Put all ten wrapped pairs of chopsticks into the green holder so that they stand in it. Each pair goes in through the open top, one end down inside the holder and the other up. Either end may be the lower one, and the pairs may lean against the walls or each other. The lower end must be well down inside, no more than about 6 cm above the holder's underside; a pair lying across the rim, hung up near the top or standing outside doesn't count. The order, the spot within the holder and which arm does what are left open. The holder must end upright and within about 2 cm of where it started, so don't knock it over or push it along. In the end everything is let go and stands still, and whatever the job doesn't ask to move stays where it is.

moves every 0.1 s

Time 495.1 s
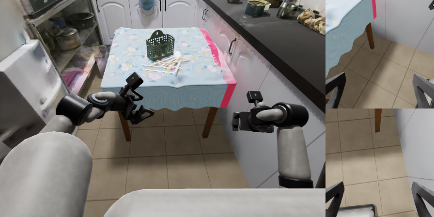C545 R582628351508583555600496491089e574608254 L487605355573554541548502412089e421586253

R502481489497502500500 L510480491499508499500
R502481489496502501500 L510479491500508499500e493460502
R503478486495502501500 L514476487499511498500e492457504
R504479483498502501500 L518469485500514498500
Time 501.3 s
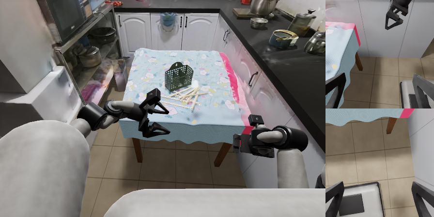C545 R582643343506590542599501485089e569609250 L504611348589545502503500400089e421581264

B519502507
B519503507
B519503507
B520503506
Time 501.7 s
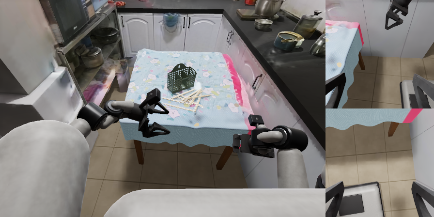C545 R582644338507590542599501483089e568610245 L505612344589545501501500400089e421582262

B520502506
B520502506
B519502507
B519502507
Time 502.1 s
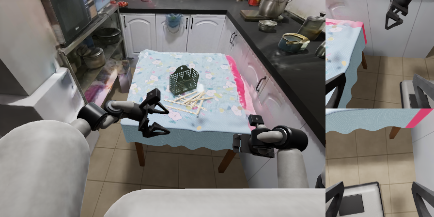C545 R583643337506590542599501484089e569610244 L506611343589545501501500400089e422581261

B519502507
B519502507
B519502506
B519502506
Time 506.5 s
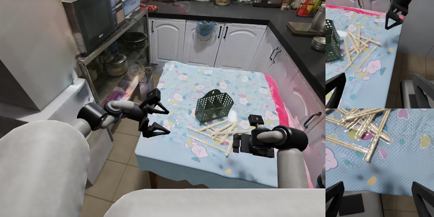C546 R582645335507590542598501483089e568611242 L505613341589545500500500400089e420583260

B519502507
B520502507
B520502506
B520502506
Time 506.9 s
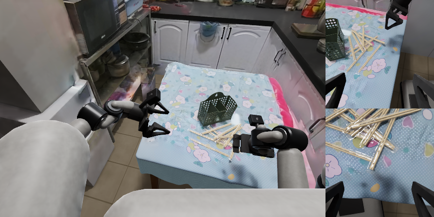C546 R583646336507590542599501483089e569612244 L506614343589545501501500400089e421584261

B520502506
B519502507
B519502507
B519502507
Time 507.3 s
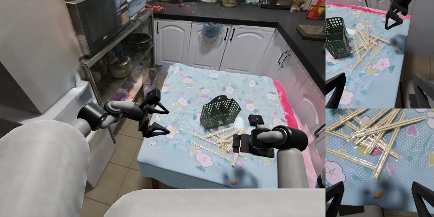C545 R582643338507590542599501483089e568609245 L505611344589545501501500400089e421581263

B519502507
B519502506
B519502506
B519502507
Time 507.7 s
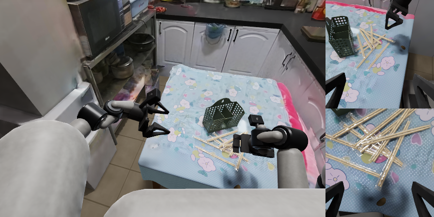C546 R585645335506590542599501484089e571611242 L508613341589545501501500400089e423583259

B520502507
B520502507
B520502507
B519502506
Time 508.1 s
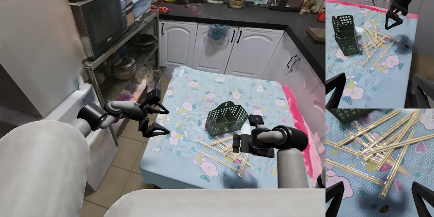C545 R587644338506590542599501484089e574611245 L510612344589545501501500400089e426582261

B519502506
B519502507
B519502507
B520502507
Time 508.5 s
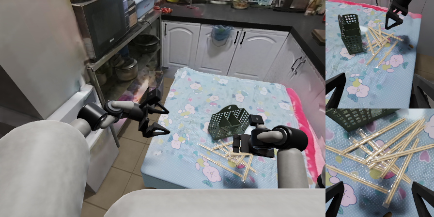C546 R586645333506590542599501484089e572612241 L509613340589545501501500400089e424583258

B520502506
B515501504
B509501502
hold
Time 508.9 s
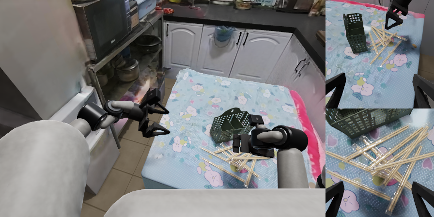C546 R586644337506590542599501484089e572611245 L508612343589545502502500400089e424582261

hold
hold
hold
R492500499499495499460
R484500497497490499460
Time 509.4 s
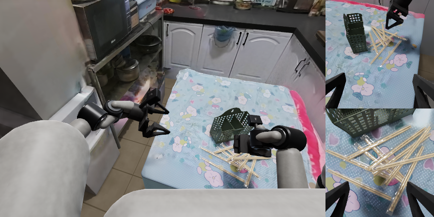C546 R584645337505591541599500488065e574610245 L508612343589545502501500400089e424582261

R482504497496485498460
R484507497495482498476
R486512497494480498492
R489512499495480498500e540484508
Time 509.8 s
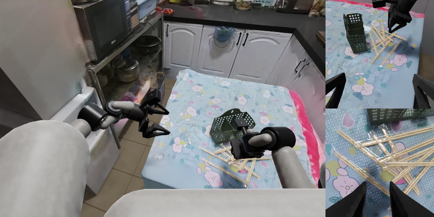C546 R576650335497594535599498514030e587605245 L508612343589545501501501400089e424582261

R491513499495480497500e539481511
R495514499495481496500
R496514499495481496500
R498513500495481496500
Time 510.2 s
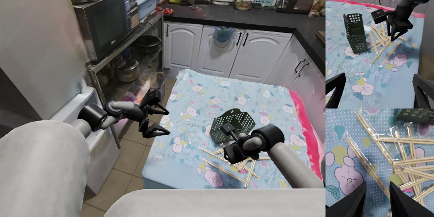C546 R570657333491596526591498541030e600595250 L508613343589545502501501400089e425582261

R497513501495481496500
R499512502496481496500
R498512503496481496500e520467532
R499512504496481496500e513470531
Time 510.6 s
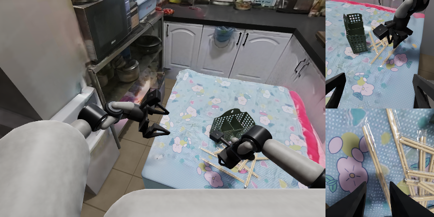C546 R567663332488598516578499562030e608585260 L508613343589545502501501400089e425582261

R500510506497482496500
R501508507498484497500
R500506504498489498500
R500504504499493499500
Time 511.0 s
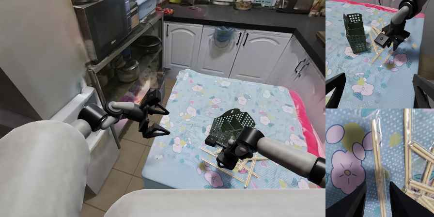C546 R566669332489599509563500578030e609578268 L508613343589545501501501400089e425582261

R499505504499495499500
R497506502499496500500
R496505502500496500500
R497505501500496500500
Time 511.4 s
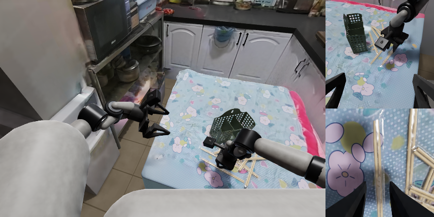C546 R566671332489599507557500582030e608577270 L508613343589545501501501400089e425582261

R497506501499496500500
R498504502499497499500
R499500502
R499498502
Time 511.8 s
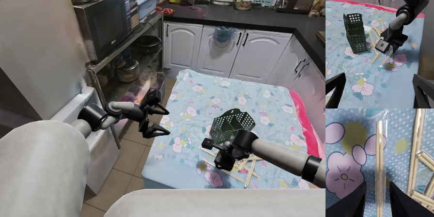C546 R565673332490599506555500584030e607577271 L508613343589545501501501400089e425582261

hold
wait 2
R499502501
R498505502
R498504502
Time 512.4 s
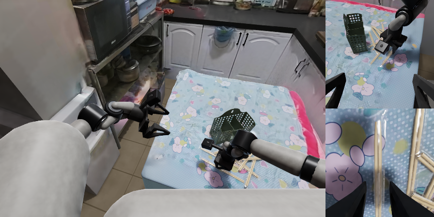C546 R565674333490599506555500584030e606578272 L508613343589545501501501400089e425582261

R497504502
R498505502
R498505502
R498504501
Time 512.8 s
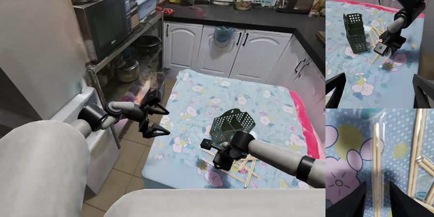C546 R565676334490599506555500584030e605579273 L508613343589545501501501400089e425582261

R499505500
R499506499
R499507498
R499505499
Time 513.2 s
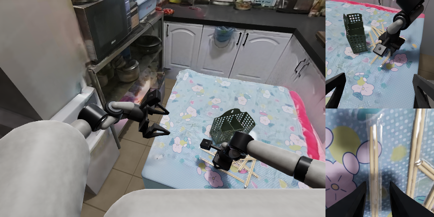C546 R565678335491599507554499584030e604580273 L508613343589545501501501400089e425582261

R499504498
R499503498
R498504498
R499504497
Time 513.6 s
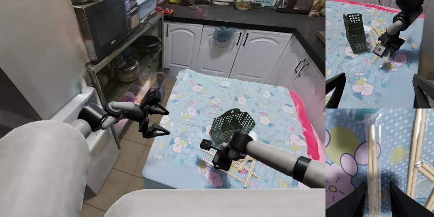C546 R565679335491599507554499584030e604580273 L508613343589545501501501400089e425582261

R499504497
R499504497
R499504498
R498504498
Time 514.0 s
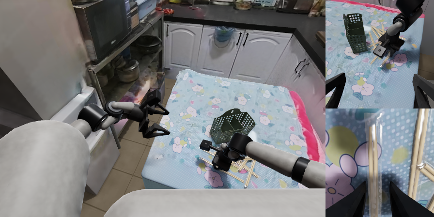C546 R565680335491599507554499584030e603581273 L508613343589545501501501400089e425582261

R499504498
R499504498
R500500500
hold
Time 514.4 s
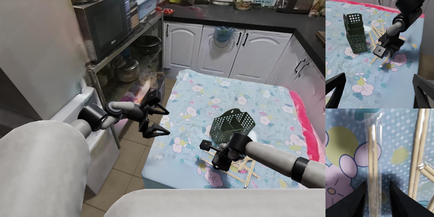C546 R565680335490599507554500584030e603581273 L508613343589545501501501400089e425582261

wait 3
R500499500
R500499499500500500495
R500500499500500500495
R500499500500500500490
R500499500500500500490
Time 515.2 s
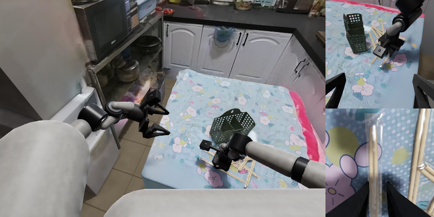C546 R565680335490599506554500584020e603581273 L508613343589545501501501400089e425582261

R500499500500500500490
R500499500500500500492
R500499500500500500493
R501499500500500500495
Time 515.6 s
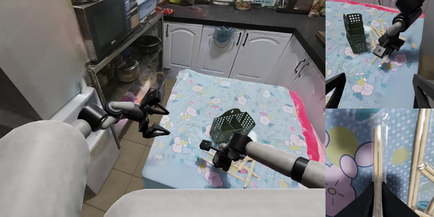C546 R565680335490599506554500584010e603581273 L508613343589545501501501400089e425582261

R500499500500500500495
R500500500500500500495
R500499500500500500505
hold
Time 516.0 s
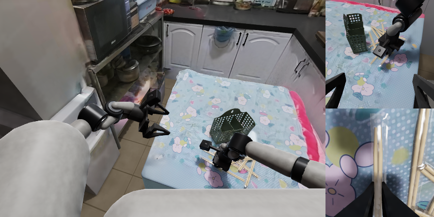C546 R565680335490599506554500584009e603581273 L508613343589545501501501400089e425582261

hold
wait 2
R500491500
R500483500
R499473503503501501500
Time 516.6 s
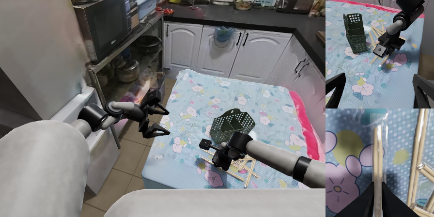C546 R563676334489599507554500584010e604580273 L508613343589545501501501400089e425582261

R502467505504503502500
R504465511507504504500
R505467513509505506500
R503471512509506507500
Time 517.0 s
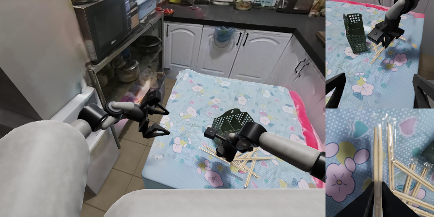C546 R565662341483597519560495580010e610575269 L508613343589545501501501400089e425582261

R500473513509506507500
R499473518510506507500
R499474520511506508500
R500475520511506508500
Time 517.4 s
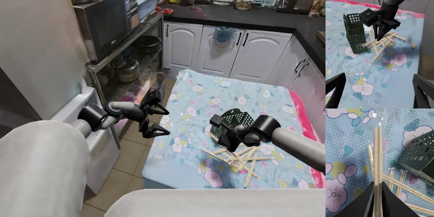C546 R565652348476591533566490574010e613574265 L508613343589545501501501400089e425582261

R499475519510506508500
R499474519511507508500
R499473521512507509500
R500475519512507509500
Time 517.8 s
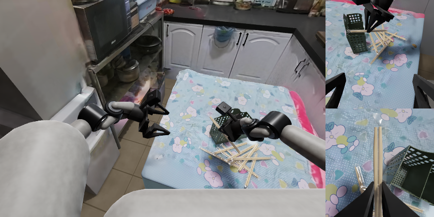C546 R565640359470579553576486564010e614576261 L508613343589545501501501400089e425582261

R501475519512507509500
R500473519513507510500
R500473519513507510500
R500474519513508510500
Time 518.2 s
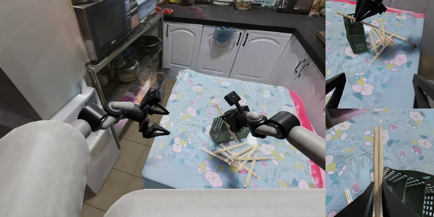C546 R568629368468564570584485552010e614579258 L508613343589545501501501400089e425582261

R500473519514508511500
R500474519515508512500
R501477519515508512500
R501482518514509512500
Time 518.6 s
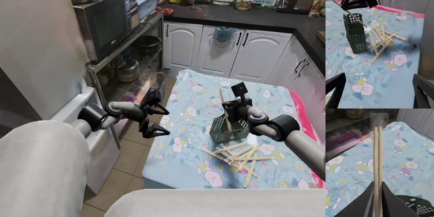C546 R567619376467542585591490540010e609586255 L508613343589545501501501400089e425582261

R505486519513509510500
R505495519514509510500
R505503519514509510500e468528500
R501522509507506506500e471524498
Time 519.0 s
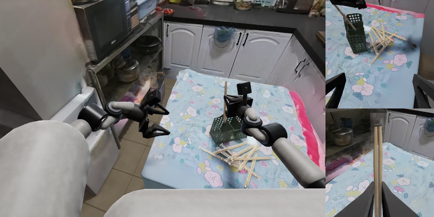C546 R570617384475521595596495527010e601595255 L508613343589545501501501400089e425582261

R498533500502502503500
R499535495
R502535493
R500532491
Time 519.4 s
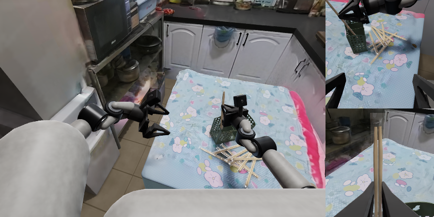C546 R571630383476519595597496525010e595599254 L508613343589545501501501400089e425582261

R500528492
R499522493
R499517494
R499514495
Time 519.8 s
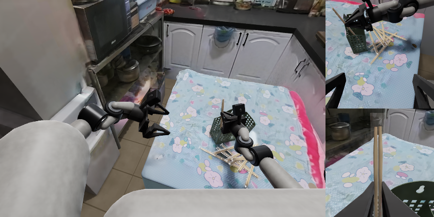C546 R572639380476519595597496525010e593601253 L508613343589545501501501400089e425582261

R499513496
R498510496
R498508496
R498508497
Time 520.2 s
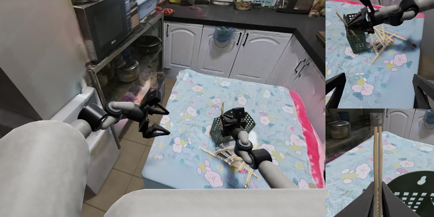C546 R572642379476519595597496525010e591601253 L508613343589545501501501400089e425582261

R498509497
R497509497
R497506497
R497504498500499500514
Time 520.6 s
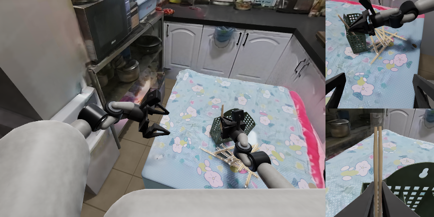C546 R573645379476519595597496525011e591602253 L508613343589545501501501400089e425582261

R497501499500499500512
R498501499500499500508
R498501499
R498500499
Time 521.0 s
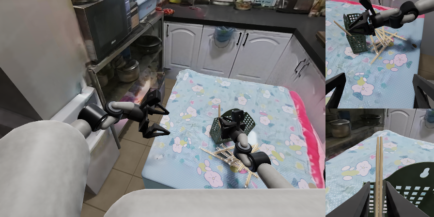C546 R572645378475519595597496526020e591602252 L508613343589545501501501400089e425582261

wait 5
R501499490498498499510
R504498480497497497510
R508499477494493492506
R511500481491491488500
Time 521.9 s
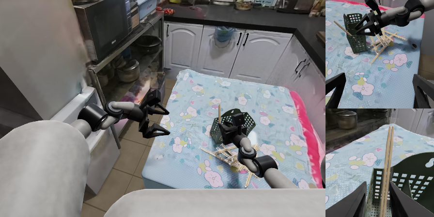C546 R571646372470525592594493532030e595600248 L508613343589545501501501400089e425582261

R512497486491489487500
R511496487491488487500
R511498488491488487500
R510498488492488487500
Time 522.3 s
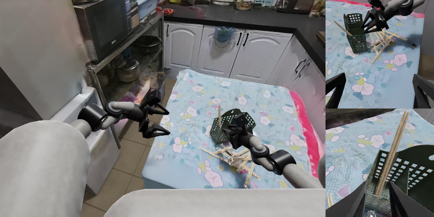C546 R575648364461545580584481551030e607590247 L508613343589545501501501400089e425582261

R511499489492488487500
R512499490492488487500
R512499492492488486500
R511499492492488486500
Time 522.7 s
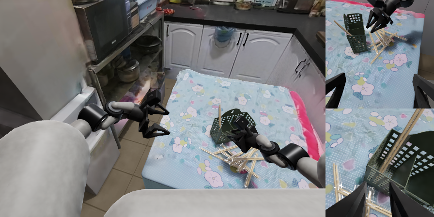C546 R579651358458562566570476567030e615581249 L508613343589545501501501400089e425582261

R510500492492488486500
R511500492492487486500
R510499493492487487500
R511499494492488487500
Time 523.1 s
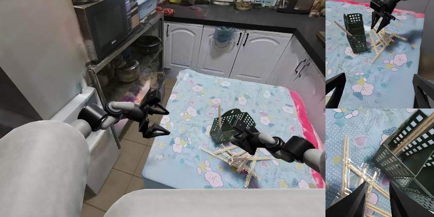C546 R582654353460578549552475582030e618573253 L508613343589545501501501400089e425582261

R511500494492488486500
R511500494492488486500
R511500495492488487500
R512501496493488487500
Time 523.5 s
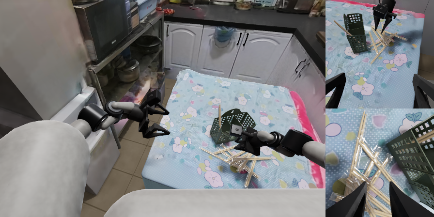C546 R584657347468590530530479593030e619569257 L508613343589545501501501400089e425582261

R513502496493489487500
R513504495492489486500
R510505496492489487500
R508505499492489488500
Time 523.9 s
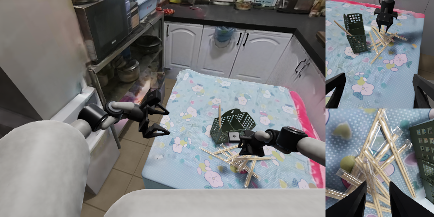C546 R589662342482598513510489599030e618568261 L508613343589545501501501400089e425582261

R508506500492489487500
R507505501494489488500
R503500504497493493500
R503501504499497497500
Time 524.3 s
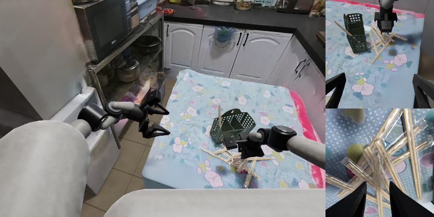C546 R591666340495600502497497600030e616570264 L508613343589545501501501400089e425582261

R504502504500498498500
R503504501499498498500
R502503501499498498500
R502502503500498498500
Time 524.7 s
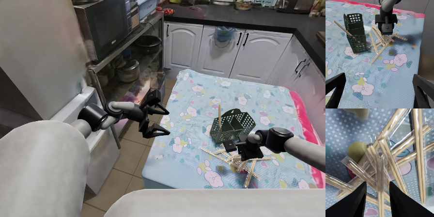C546 R592669339497600500494500600030e615572265 L508613343589545501501501400089e425582261

R503502503500498497500
R503501503
R502498504
R503496505
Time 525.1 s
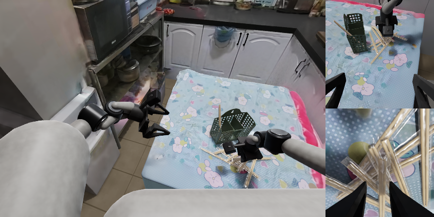C546 R592670339499600499492501600030e614572265 L508613343589545501501501400089e425582261

R502495505
R502495505
R503496505
R503496505
R502497503
R500498501
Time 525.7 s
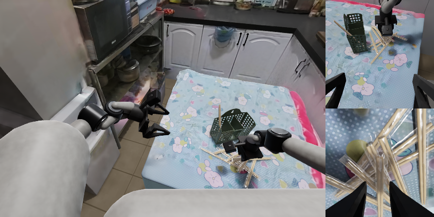C546 R592670340500600500492500600030e614572266 L508613343589545501501501400089e425582261

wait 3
R500502501499499500500
R501505502
R501504501
R500505500
